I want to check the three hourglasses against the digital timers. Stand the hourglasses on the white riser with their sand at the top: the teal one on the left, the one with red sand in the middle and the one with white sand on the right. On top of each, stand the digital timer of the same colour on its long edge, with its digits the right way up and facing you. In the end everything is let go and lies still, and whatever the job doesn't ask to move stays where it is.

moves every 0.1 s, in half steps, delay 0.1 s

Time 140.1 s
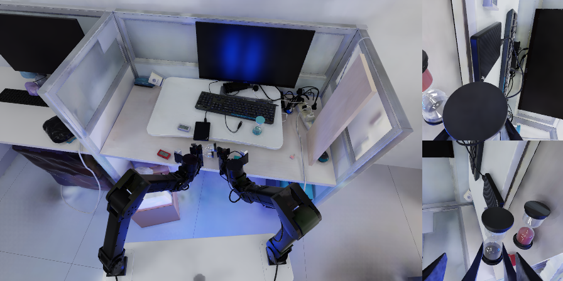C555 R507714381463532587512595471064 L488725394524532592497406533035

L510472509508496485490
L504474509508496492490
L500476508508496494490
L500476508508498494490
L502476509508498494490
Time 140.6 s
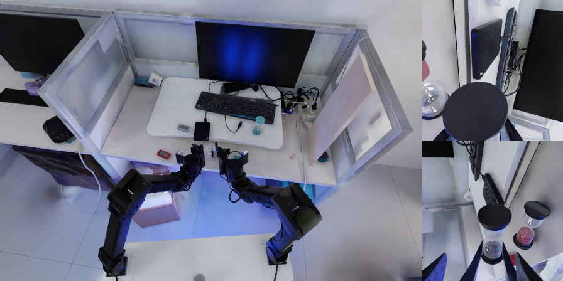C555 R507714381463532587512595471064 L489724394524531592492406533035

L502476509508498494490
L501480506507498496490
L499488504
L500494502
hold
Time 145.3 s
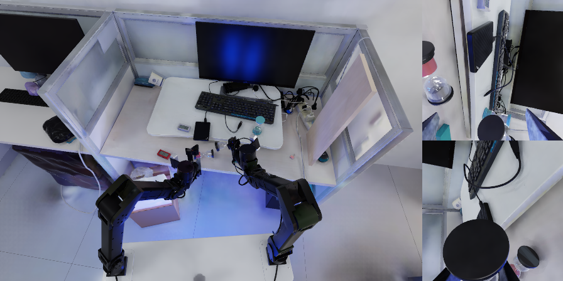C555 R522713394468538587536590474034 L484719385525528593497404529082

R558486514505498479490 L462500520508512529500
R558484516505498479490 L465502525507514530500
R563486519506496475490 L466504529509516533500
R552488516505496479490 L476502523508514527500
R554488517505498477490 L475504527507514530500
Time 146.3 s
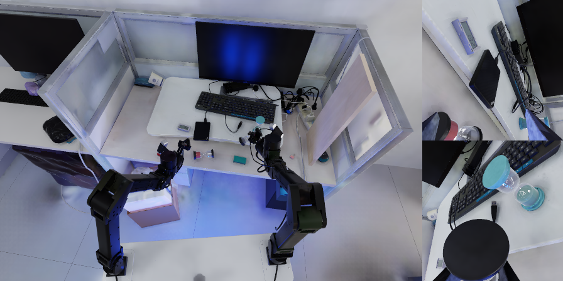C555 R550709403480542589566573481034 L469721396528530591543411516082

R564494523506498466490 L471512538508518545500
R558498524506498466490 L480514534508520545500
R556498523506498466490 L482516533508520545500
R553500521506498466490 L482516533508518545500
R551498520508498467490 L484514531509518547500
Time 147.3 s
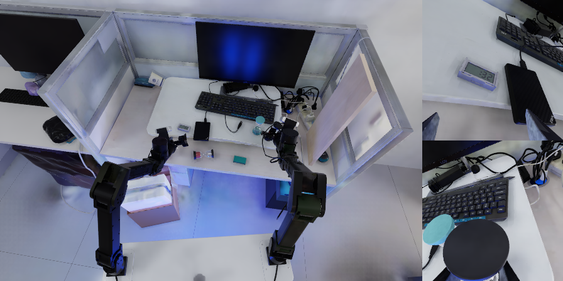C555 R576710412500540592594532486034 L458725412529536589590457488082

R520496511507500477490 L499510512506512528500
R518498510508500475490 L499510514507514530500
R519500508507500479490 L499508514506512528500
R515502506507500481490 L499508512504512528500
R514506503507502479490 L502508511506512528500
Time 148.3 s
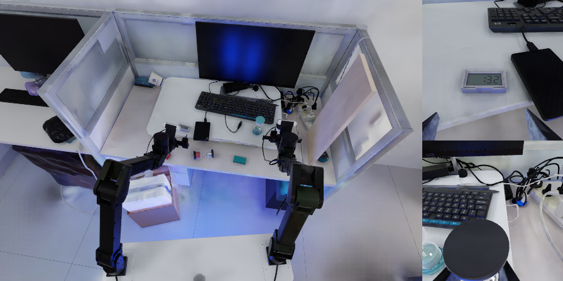C555 R582714415510532594599502489034 L458727417528540587596498471082

L501504504
L499502504
L501504502
L500504502
hold
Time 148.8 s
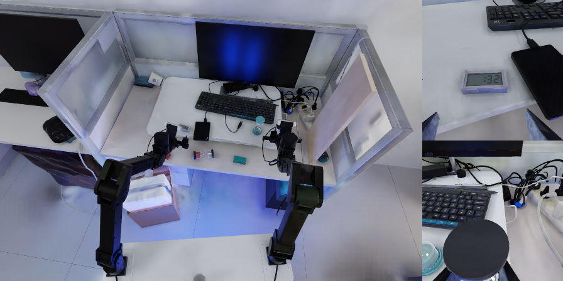C555 R582714415511531595599501488034 L458728417528541587595501469082

hold
hold
hold
R500504500
R500510500
R500514500
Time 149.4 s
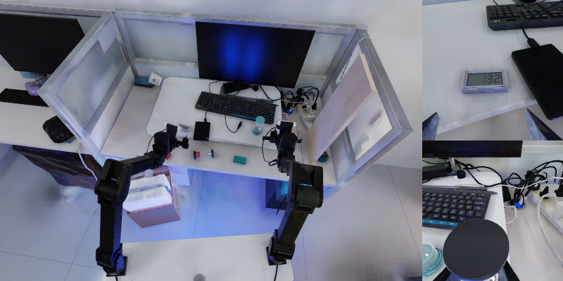C555 R582714415511530595599501488034 L458728417528541587595501469082

R500514500
R500510500
R500510500
R500506500
hold
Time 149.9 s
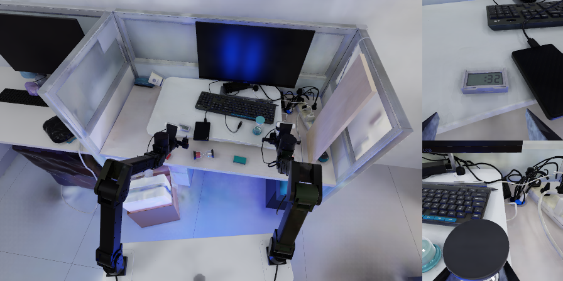C555 R582717415511530595599501488034 L458728417528541587595501469082

hold
hold
R500502500498500500530
R500502500498500500530
R500502500498500500522
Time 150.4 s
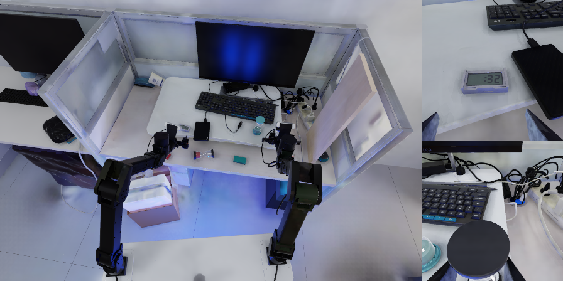C555 R582717415511530595599501488051 L458728417528541587595501469082

hold
hold
hold
hold
hold
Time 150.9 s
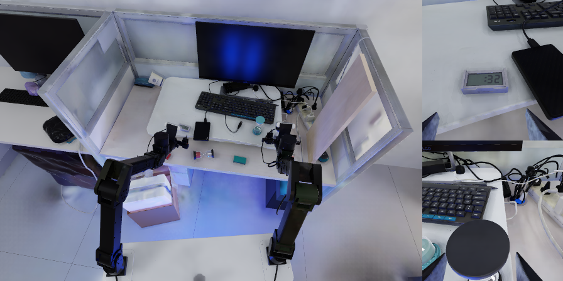C555 R582718415511531594599501488064 L458728417528541587595501469082

hold
R498492481 L505506514
R495484460 L508512527
R494480445496502501500 L510516529
R495480441489504504500 L509518525498500500500
R496490437477510511500 L507516522
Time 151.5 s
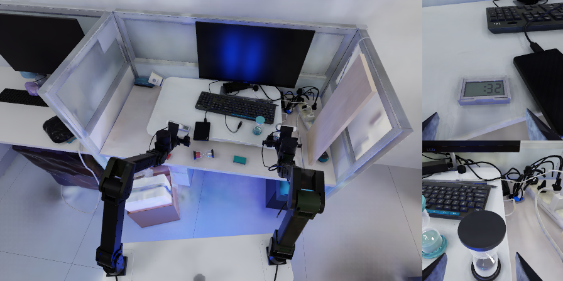C555 R582715409511532594599501488064 L459729422528540587595501469082

R495500435468514515500 L507514522
R495510433461516518500 L506514520
R495512433459518517500 L506514520
R496510437459518517500 L506514520
R498512440459518517500 L506514520
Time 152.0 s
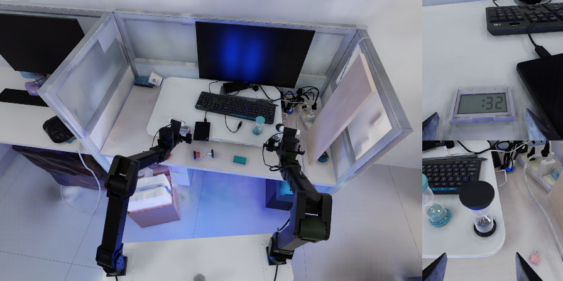C555 R580712394516555582597507476064 L461732428528539588595501469082

R500512440459518519500 L504510511
R499510442461518518500 L501508504
R499508444461518518500 L500504500498498500466
R498508446459518517500 L498504500498498500466
R500508449459518517500 L499504498498498500479
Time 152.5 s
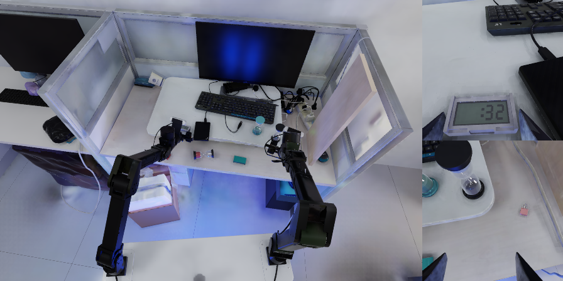C555 R579711382517578560592510461064 L462733430528540587595501469065

R502512449459518517500 L499504498498500500487
R503510453459518519500 L499504498498500500487
R502510457459518519500 L499504498498500500487
R501510469473512512500 L499504498
R502508472473512512500
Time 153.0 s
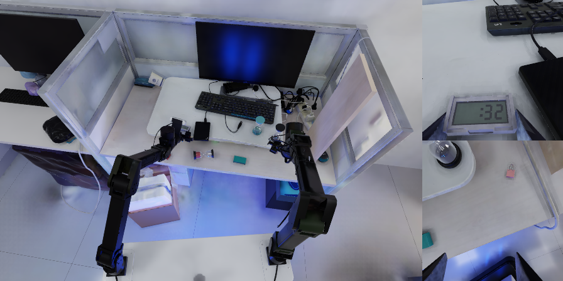C555 R580711374513593534585508447064 L462733430528540587595501469062

R504504476470512514500
R501504478474510513500
R502506474470512514500
R504502474465516517500
R501504478473512512500
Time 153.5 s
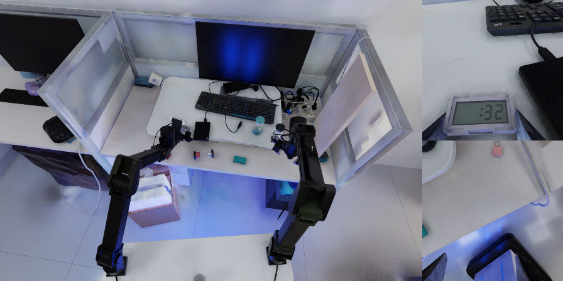C555 R581711371507599515579504439064 L462733430528540587595500469062

R498504473477508511500
R498502475479508511500
R496504481484506508500
R495504485488504506500
R498502489495502503500
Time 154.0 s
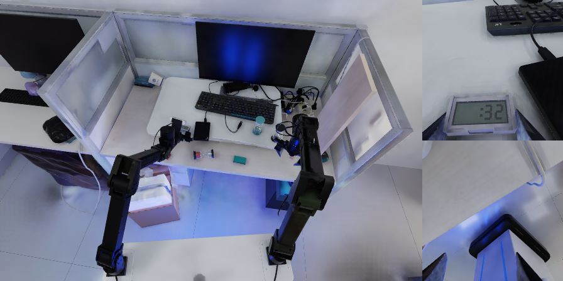C555 R582711368501600501575500434064 L462733430528540587595500469062

R498502491
R498504491
R498502491
R497502493
R499502496
hold
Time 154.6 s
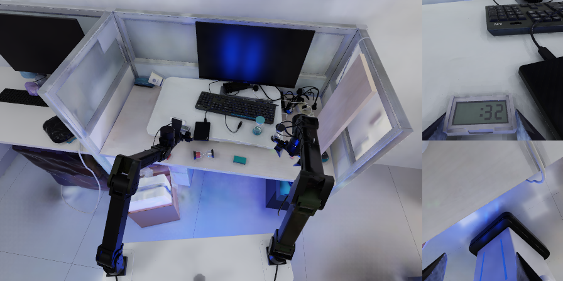C555 R581711368500600500575500434064 L462733430528540587595500469062

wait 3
L496482489
L493464476
L512434456502504500490
L532404444506506499490
L552398453513506497490
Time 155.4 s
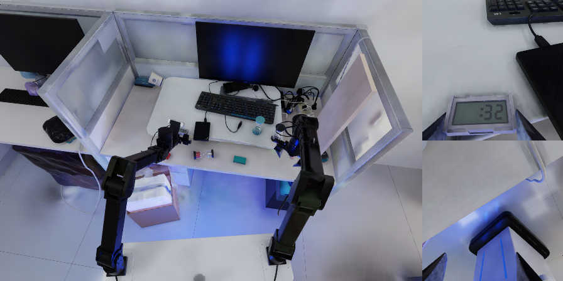C555 R581711367499600499575500434064 L460730423527546584595500469062

L568416463515508495490
L565444466511506496490
L543454481509502498490
L546450486511502496490
L560452481511504496490
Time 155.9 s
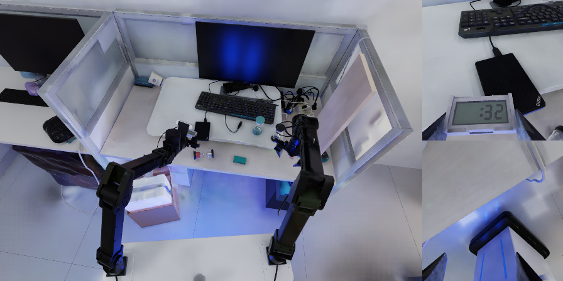C555 R581711367499600499575500434064 L473721412532545583593500464062

L569448477514504495490
L557450483514504495490
L557454487514502495490
L563456486512502494490
L572456482512502494490
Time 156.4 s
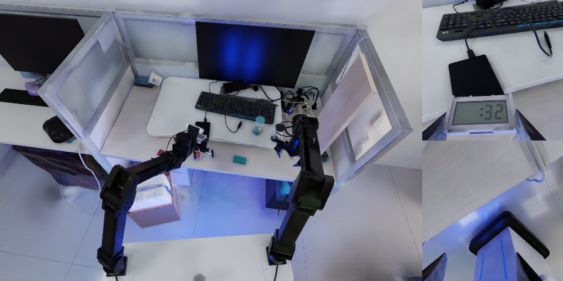C555 R581711367499600499575500434064 L485718406534545583592501462062

L559464487512504494490
L554474490510502494490
L562476490510502494490
L571472486510502494490
L585474479510506494490
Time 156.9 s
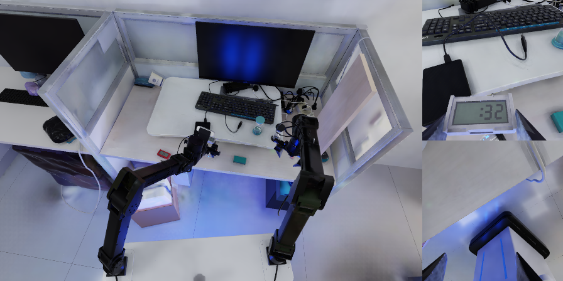C555 R581711367499600499575500434064 L496717401535545582592502460062

L580478482510506494490
L569480487510504494490
L569482485508504494490
L574480484510504494490
L565480486510504494490
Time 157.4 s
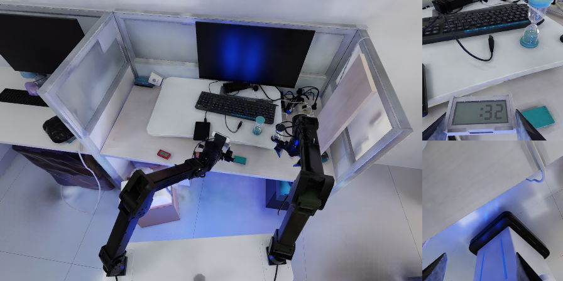C555 R581711367499600499575500434064 L515719394540545580589502454062

L567486485508504494490
L573486486508504492490
L557484493508502492490
L560488487508506492490
L568490489508506492490
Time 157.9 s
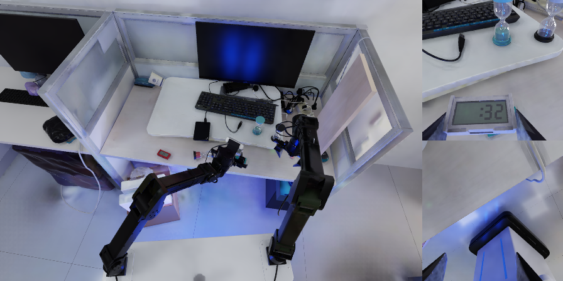C555 R581711367499600499575500434064 L527722389543545578587502451062

L550486495508502492490
L552490488508504494490
L560490489508504492490
L566498489508506492490
L567506485508508494490
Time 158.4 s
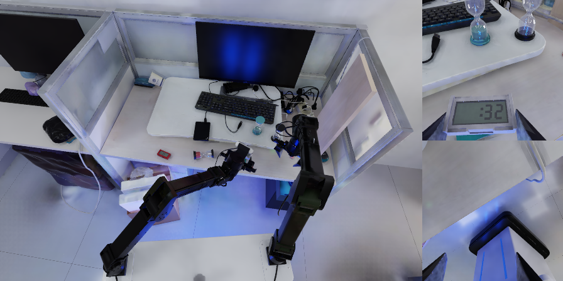C555 R581711367499600499575500434064 L540727386547544577585502447062

L560504489508508492490
L553502492508508492490
L549502493508508492490
L547504492508510492490
L543504494508510492490
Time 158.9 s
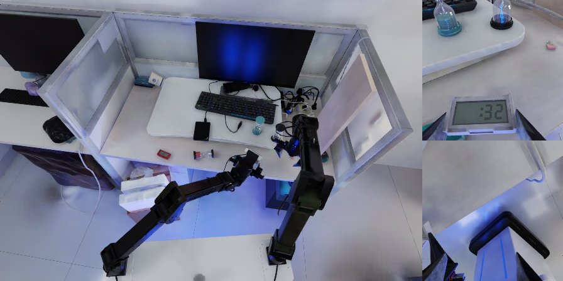C555 R581711367499600499575500434064 L549734383550545574582502443062

L538500495508510492490
L529484499509508490490
L527480500509508490490
L526482502509508490490
L522484503509506490490
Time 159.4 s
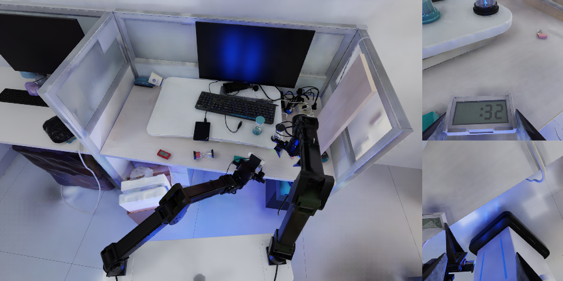C555 R581711367499600499575500434064 L554742381554546570579501438062

L518484502509506490490
L519478505511506490490
L518482504511506490490
L516486504508506492490
L515482506509506490490
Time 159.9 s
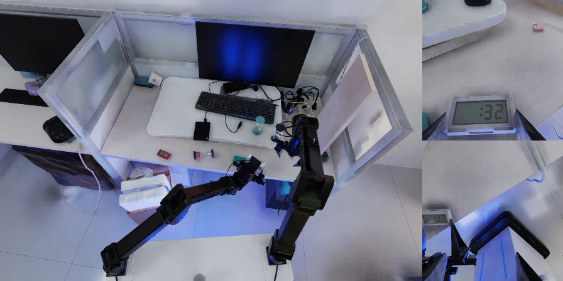C555 R581711367499600499575500434064 L555745380557546569577501436062

L515482506509506490490
L515478506508504492490
L515474506508502492490
L516470504508502492490
L516468504510502492490
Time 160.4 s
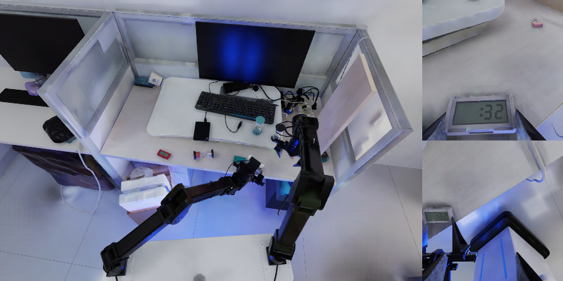C555 R581711367499600499575500434064 L555747380558546567576500434062

L516468504510502492490
L514468503508502492490
L512474503506502491490
L508482502505502495490
L506488501
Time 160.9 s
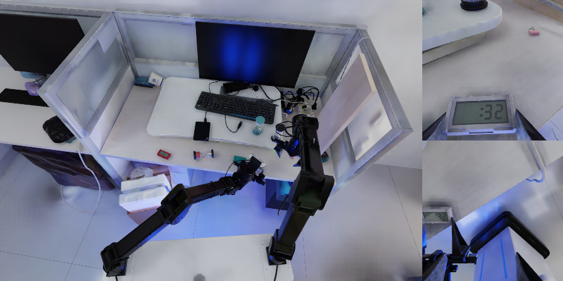C555 R581711367499600499575500434064 L556745381560542568575500434062

L502492500
L502496500
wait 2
L500504500
L500510500498500500490
L498514500
L498520500
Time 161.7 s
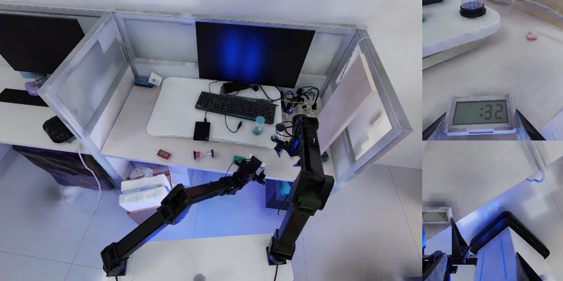C555 R581711367499600499575500434064 L557744381561540568575500433062

L498524500
L498522500
L498516501
L498508501
L498506501
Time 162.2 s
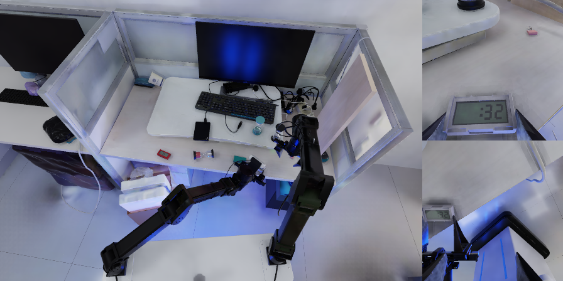C555 R581711367499600499575500434064 L557746381561541568574500433062

L498508501
L498508501498498501521
L498508501498498501521
L498506501498498501515
L498506501
L498506501
